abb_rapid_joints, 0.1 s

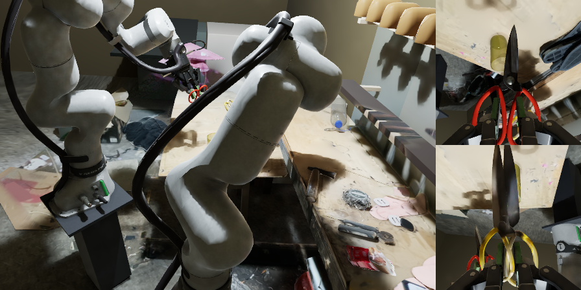R joints -17 31 47 -103 26 121 65, 513 85 236, -33 62 -72, -81 -57 -12, 11. L joints 55 -15 -43 -139 -49 116 -48, 468 269 254, 10 -53 -84, 99 3 10, 20. Camera -321 -675 840, 58 60 -56, 72 -70 0
T_ROB_R: MoveAbsJ [-17.3,30.8,47.1,-103.4,25.9,120.9,65.2], vmax, fine, tool0;
T_ROB_R: g_MoveTo 10.6;
T_ROB_L: MoveAbsJ [55.4,-14.7,-43.3,-138.8,-49.1,115.8,-47.7], vmax, fine, tool0;
T_ROB_L: g_MoveTo 20.0;

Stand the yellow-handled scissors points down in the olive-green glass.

T_ROB_R: MoveAbsJ [-20.5,31.8,49.3,-106.1,38.4,122.7,70.8], vmax, fine, tool0;
T_ROB_R: g_MoveTo 0.4;
T_ROB_L: MoveAbsJ [56.6,-9.2,-39.9,-139.8,-59.2,107.9,-50.7], vmax, fine, tool0;
T_ROB_L: g_MoveTo 0.0;
